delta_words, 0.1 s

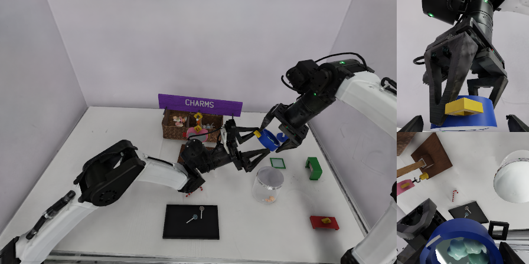R 211 437 464, -45 89 10, 72 43 -55, 68. L 183 442 461, 89 -44 12, 12 -2 -99, 84. Camera 691, 1 67 75, 100 -2 0

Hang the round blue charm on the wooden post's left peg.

R close 13 L right 13 down 3 away 3 tipnear 1 ccw 1 tipleft 2 open 1
